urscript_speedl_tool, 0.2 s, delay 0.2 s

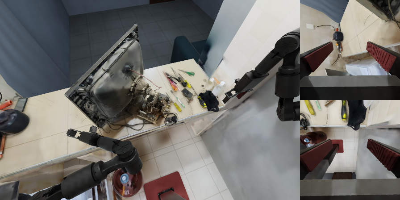R 471 629 379, 1 100 -1, 95 -1 32, 86. L -367 641 181, -79 54 29, 55 83 -4, 86. Camera 864, 0 86 51, 100 0 0

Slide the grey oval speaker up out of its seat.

speedl(in_tool([0.000, 0.000, 0.000, 0.00, 0.00, 0.00]), a=5) # right
rq_move(0) # right
speedl(in_tool([0.188, -0.032, -0.126, 0.76, 0.69, 0.37]), a=5) # left
rq_move(0) # left
